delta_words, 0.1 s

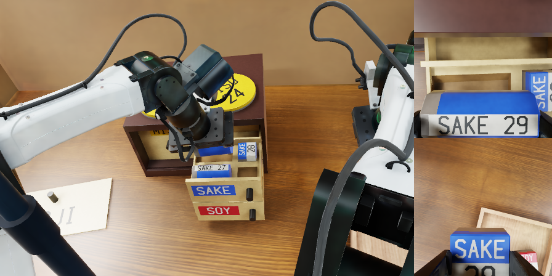R 212 487 430, 1 89 46, 100 0 -2, 37. L -79 517 494, 15 92 35, 99 -12 -11, 76. Camera 700, -12 71 70, 99 16 0

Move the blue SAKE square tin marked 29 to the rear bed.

R up 1 away 1 tipaway 0 close 37 L left 5 down 9 away 5 tipaway 1 ccw 1 tipleft 2 close 41
